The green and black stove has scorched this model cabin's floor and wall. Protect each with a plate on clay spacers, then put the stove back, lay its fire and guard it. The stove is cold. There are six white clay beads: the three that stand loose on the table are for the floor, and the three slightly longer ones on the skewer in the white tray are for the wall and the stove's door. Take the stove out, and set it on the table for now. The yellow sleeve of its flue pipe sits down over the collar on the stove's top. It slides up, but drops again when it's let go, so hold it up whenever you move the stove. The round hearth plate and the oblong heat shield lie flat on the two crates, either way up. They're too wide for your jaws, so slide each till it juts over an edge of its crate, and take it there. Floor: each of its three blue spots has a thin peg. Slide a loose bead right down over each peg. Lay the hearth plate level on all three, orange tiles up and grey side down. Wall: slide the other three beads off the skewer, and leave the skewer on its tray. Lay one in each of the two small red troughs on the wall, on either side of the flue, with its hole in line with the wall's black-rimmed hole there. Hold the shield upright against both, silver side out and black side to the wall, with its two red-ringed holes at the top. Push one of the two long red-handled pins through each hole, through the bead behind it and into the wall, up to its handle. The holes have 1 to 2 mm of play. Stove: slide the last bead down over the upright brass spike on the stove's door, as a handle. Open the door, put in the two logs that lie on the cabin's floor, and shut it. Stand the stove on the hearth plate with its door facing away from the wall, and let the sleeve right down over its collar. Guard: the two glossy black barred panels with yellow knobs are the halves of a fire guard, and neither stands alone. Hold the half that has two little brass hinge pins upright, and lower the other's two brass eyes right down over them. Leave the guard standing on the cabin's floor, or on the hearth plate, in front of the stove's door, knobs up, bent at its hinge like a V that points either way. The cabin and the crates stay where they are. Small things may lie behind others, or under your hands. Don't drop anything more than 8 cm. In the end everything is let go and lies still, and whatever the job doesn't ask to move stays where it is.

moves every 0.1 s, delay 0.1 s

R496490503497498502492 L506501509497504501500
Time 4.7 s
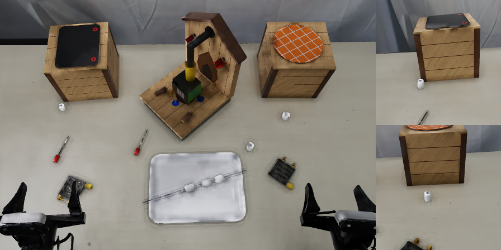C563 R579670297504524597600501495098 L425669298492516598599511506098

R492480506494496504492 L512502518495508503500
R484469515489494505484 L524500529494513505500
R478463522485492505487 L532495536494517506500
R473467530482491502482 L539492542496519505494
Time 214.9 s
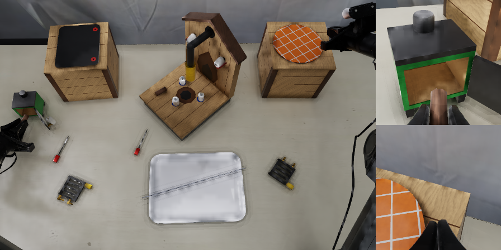C563 R599668407470553579594501535000 L379705356524535590597500474012

L503500506
L505501512
L506501518
L506501521
L504501521
L503502521
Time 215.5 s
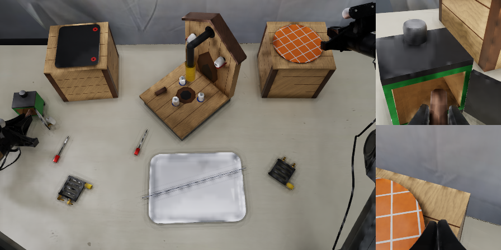C563 R599668407470553579594501535000 L382705362526534590596500472012

L502502520
L502502520
L502504515
L501505512
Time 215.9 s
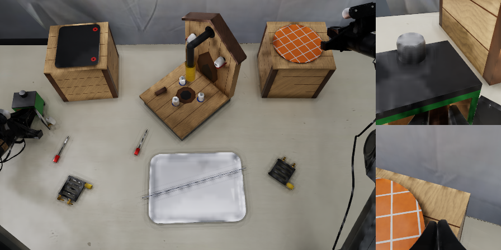C563 R599668407470553579594501535000 L383706368526534590596500472012

L499504507500498500514
L498503504500498500508
L498501503
L499501502
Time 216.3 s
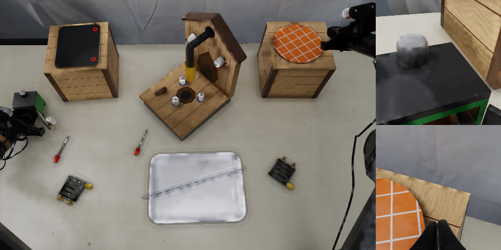C563 R599668407470553579594501535000 L383707369525534590596499473020

L499501502
L499501502
L497499496
L496498490
L493497479
L492495469
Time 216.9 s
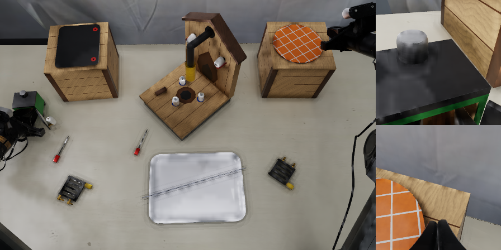C563 R599668407470553579594501535000 L382708367525535590597498474020

L498490459499500500500
L505488452499500499500
L525485454498504497504
L542482457498507496500
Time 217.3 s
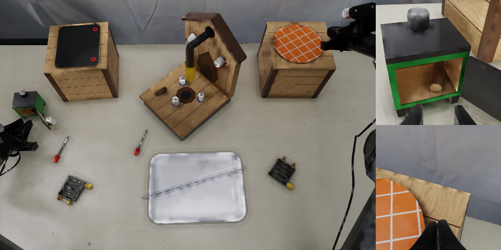C563 R599668407470553579594501535000 L382705352524536590597496476021

L558482474498512496506
L567483488499516496500
L571486502499518497505
L572488509499519497500
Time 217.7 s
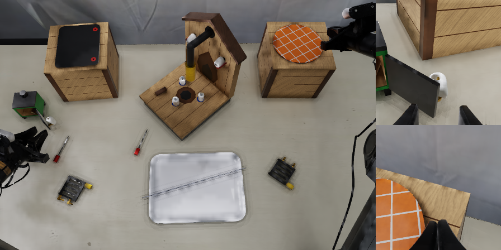C563 R599668407470553579594501535000 L402700347539537585592491462028

L571490514499519498500
L570491516499519499500
L568492518500519500505
L565491520501518501505
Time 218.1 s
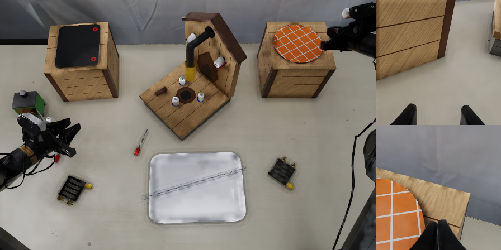C563 R599668407470553579594501535000 L425697353558536573581488442031

L564493520501516501500
L564495520501515501500
L564497520502514501500
L563497522502513501500
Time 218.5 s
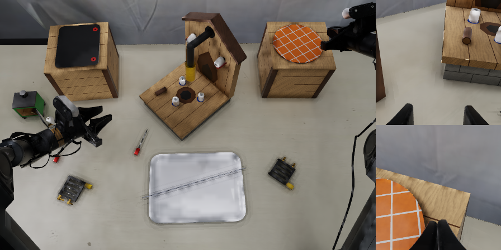C563 R599668407470553579594501535000 L448695359571535561567492426033

L559497524504510501500
L556497526505508501500
L539499526506504501500
L524500526506501501500
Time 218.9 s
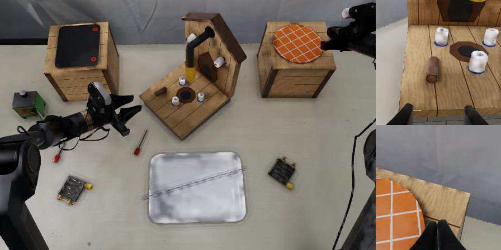C563 R599668407470553579594501535000 L467693367578532553557496418033

L509501518504499501500
L501501510
L498501504
L499501503
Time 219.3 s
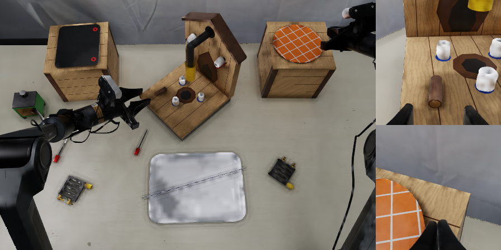C563 R599668407470553579594501535000 L469694371578531554558499418033

L499501503
L499501503
L499501502
L499501502
L500500502
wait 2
L506504506
L512507510500501500500
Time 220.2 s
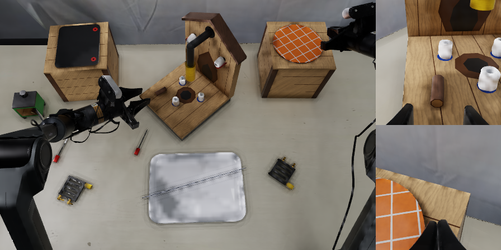C563 R599668407470553579594501535000 L470694372578531555558499419033

L518511513
L520513514500502500500
L517511513
L514508511
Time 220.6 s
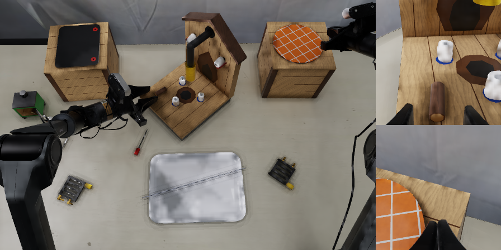C563 R599668407470553579594501535000 L476698376579531553556500417033

L509505508
L507504506
L504503504
L502501502
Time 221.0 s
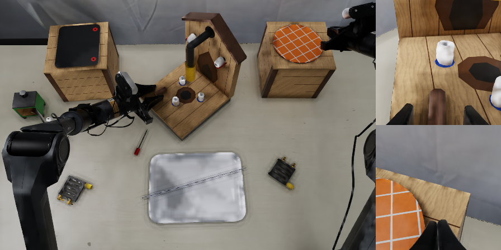C563 R599668407470553579594501535000 L478700378579531553556500417033

L500500501
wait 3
L500500501500499499492
L500500501500499500492
L500500501500500500485
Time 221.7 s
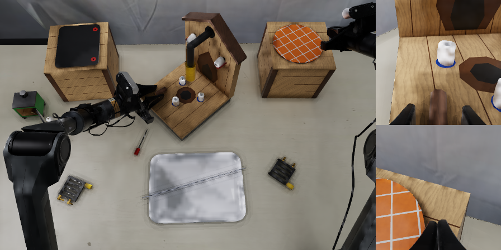C563 R599668407470553579594501535000 L478700378579531554557500418027

L500501500500500500485
L501500500500500500487
L501501499500501500490
L500501499500501500491
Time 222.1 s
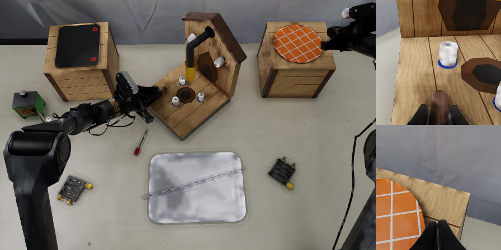C563 R599668407470553579594501535000 L478700379579531554557500418012

L500500499500500500495
L501500499500500500495
L500501499500500500495
hold
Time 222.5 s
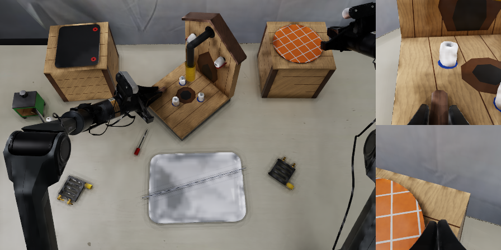C563 R599668407470553579594501535000 L478700379578530554557500418012

L496490496
L493480493
L479470485500498500490
L466465478500496501490
L453467470500493501490
L448469464500492500490
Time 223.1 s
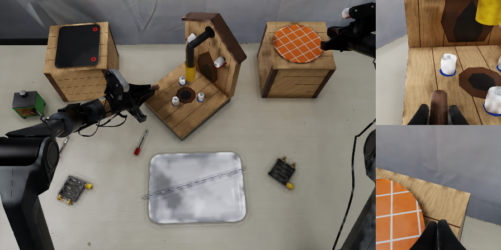C563 R599668407470553579594501535000 L469690373575531558561500421012

L448473458501491499490
L449476455502490499490
L449480454502488500490
L448483454502487500490
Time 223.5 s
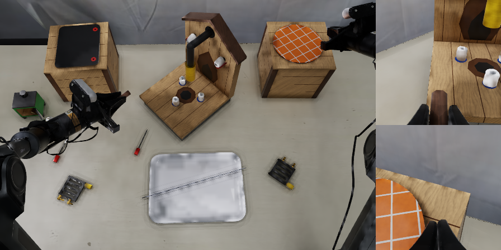C563 R599668407470553579594501535000 L451682360567531568572498430012

L446488456502484499490
L444493458503481499490
L443499467503479499490
L441502476503478498490
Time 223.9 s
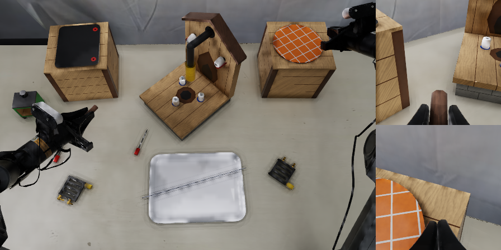C563 R599668407470553579594501535000 L431680347550530581585498448012

L438506487503477499490
L436510494502478499490
L436517502501479500490
L436524507500481499490
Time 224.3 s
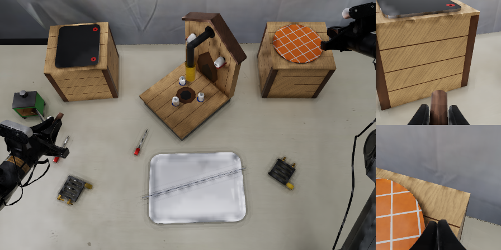C563 R599668407470553579594501535000 L409683344527529592596498473012

L438529513500483501490
L439531516501485502490
L446535518500488502490
L450537518500490502490
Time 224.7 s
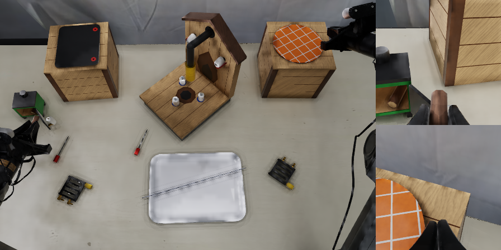C563 R599668407470553579594501535000 L389695349510531595600498491012

L463531515500493502490
L474524511500495502490
L486512506
L494504503
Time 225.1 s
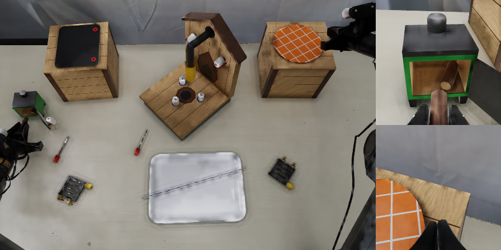C563 R599668407470553579594501535000 L379705353503532595600499498012

L497500501
L499499500
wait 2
L500500506
L500501512
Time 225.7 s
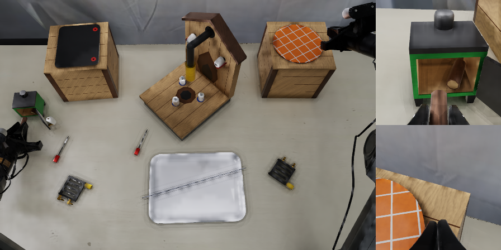C563 R599668407470553579594501535000 L379705354502532595600499498012

L501501517
L502502520501501500490
L502502520
L501502520
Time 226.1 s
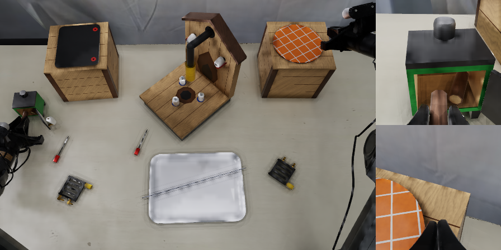C563 R599668407470553579594501535000 L379706360502531595600501497012

L501502519
L501502519
L501503514
L501504510
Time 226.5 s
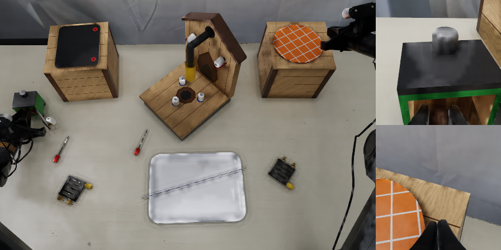C563 R599668407470553579594501535000 L379706366502530595600501497012

L501504505499500499514
L501503502499500499508
L502503501
L501503500
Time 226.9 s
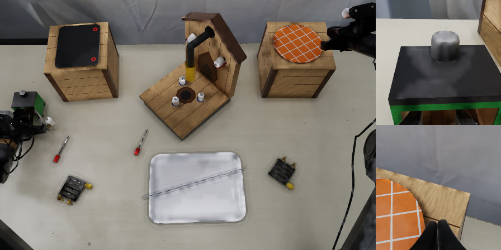C563 R599668407470553579594501535000 L379707368502531595600500497020

L501502500
hold
L501500496
L501499491
L500498482
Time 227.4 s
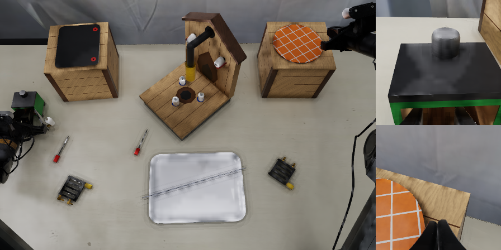C563 R599668407470553579594501535000 L379707367502531595600500498020

L501497475
L501493474
L502492477
L503492486502502502500
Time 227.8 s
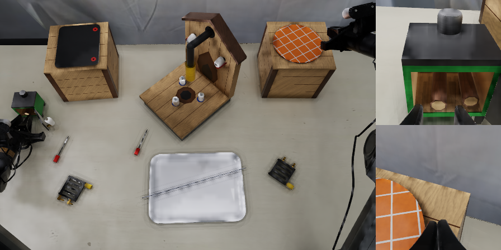C563 R599668407470553579594501535000 L378708360501533595600498499020

L504493493502502502500
L504493497502502501500
L504493498
L504494498
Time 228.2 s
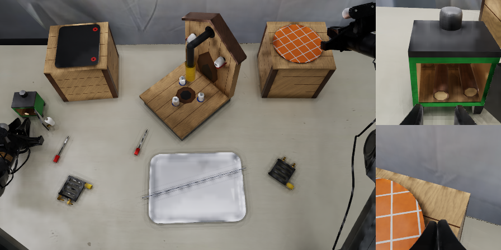C563 R599668407470553579594501535000 L378707358501532595600499499020

L504494498
L503494498
L503494498
L503494498
L504494498
L504494498
L503495498
L502497498
L502497498
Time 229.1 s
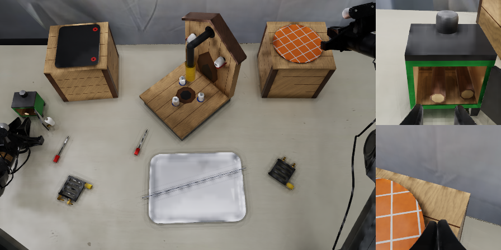C563 R599668407470553579594501535000 L378707358502531595600499498020

L503497498
L503497499
L503497498
L502497498
L502497498
L502497499
L502497499
L502497499
L505485499500498504500
L509474499500495507500
L512461496498489511493
L515455493497484512493
L515461488495480510492
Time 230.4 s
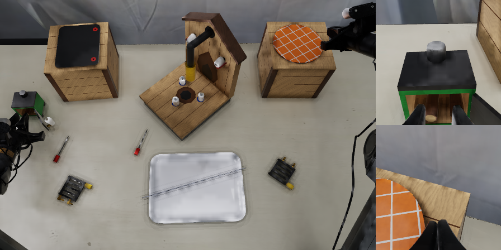C563 R599668407470553579594501535000 L382694357491531594599509507014

L513469485493478507495
L512484483491477501495
L512494483489477497500
L514506488488479492495
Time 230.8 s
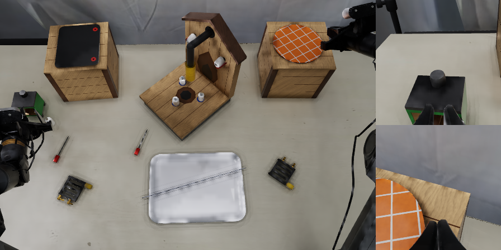C563 R599668407470553579594501535000 L387685354466537587594517529003

L517513492488481488500
L521517502489482485500
L523517510491483484500
L525520519492484483500
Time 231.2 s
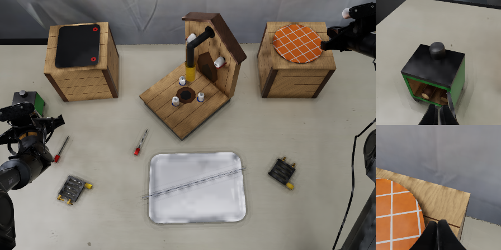C563 R599668407470553579594501535000 L393689353455551573588510547000

L526527522491484482500
L523533520491487485500
L519536517492489488500
L509533506495496493500
